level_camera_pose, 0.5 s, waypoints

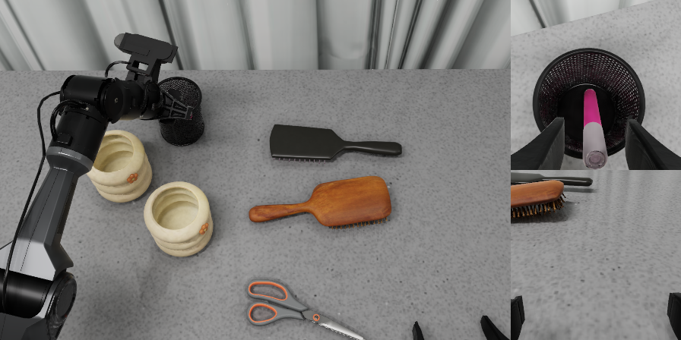R 292 820 172, -10 33 94, 99 0 10, 100. L -154 732 531, 25 81 53, 93 -4 -37, 40. Camera 861, -1 88 48, 100 1 0
R573705293490533594599500510100 L461683383525581553593496463040

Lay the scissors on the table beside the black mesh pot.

L466673373528581551588500452049
